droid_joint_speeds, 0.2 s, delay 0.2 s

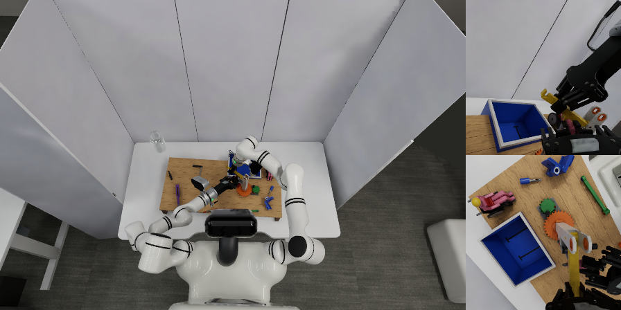R joints 86 96 -129 -43 -98 -77 349, 446 -12 257, 14 18 -97, -83 56 -1, 13. L joints -20 -102 141 81 135 -11 -202, 407 -23 237, 65 -73 -23, -54 -65 54, 14. Camera -162 13 1510, 48 -2 -87, -1 -100 2

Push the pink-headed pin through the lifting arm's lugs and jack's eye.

[0.00, 0.00, 0.01, 0.00, -0.01, 0.00, 0.00, 1.00, -0.03, 0.00, -0.01, -0.01, -0.01, 0.02, -0.01, 1.00]
